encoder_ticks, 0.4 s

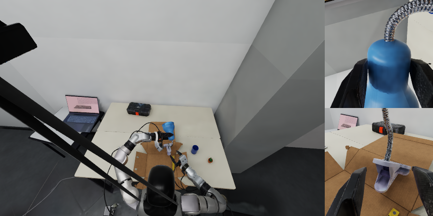R joints -15 -63 37 -24 49 -12 -4, 305 -83 144, 77 64 -6, 64 -77 1, 55. L joints -103 53 -74 27 3 -47 -12, 350 -48 316, 23 -94 -26, 16 30 -94, 45. Camera -79 -15 1034, 69 4 -72, 5 -100 0
1881,1331,2472,1775,2604,1911,2004,55,872,2650,1203,2359,2084,1516,1909,45

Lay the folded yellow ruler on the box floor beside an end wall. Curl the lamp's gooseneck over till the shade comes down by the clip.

1857,1344,2453,1854,2607,1844,2108,55,872,2650,1203,2359,2084,1516,1909,0
